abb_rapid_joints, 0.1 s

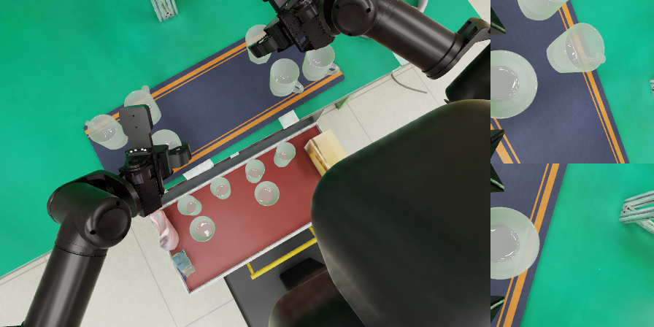R joints -36 -33 41 -89 -66 61 -25, 557 -159 92, 54 21 -82, 35 -94 0, 98. L joints -14 55 -35 -121 84 50 43, 412 194 93, 55 -19 -82, -33 -94 0, 99. Camera 156 105 828, 17 -9 -98, -47 -89 0
T_ROB_R: MoveAbsJ [-36.1,-32.5,40.8,-88.6,-66.3,60.9,-25.4], vmax, fine, tool0;
T_ROB_R: g_MoveTo 98.4;
T_ROB_L: MoveAbsJ [-13.7,55.1,-35.5,-121.0,84.5,50.4,42.5], vmax, fine, tool0;
T_ROB_L: g_MoveTo 98.6;

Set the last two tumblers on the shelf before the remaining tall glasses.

T_ROB_R: MoveAbsJ [-37.1,-30.3,43.8,-82.9,-62.1,57.2,-21.4], vmax, fine, tool0;
T_ROB_R: g_MoveTo 98.3;
T_ROB_L: MoveAbsJ [-14.6,51.9,-37.9,-116.5,79.5,49.5,39.3], vmax, fine, tool0;
T_ROB_L: g_MoveTo 98.2;
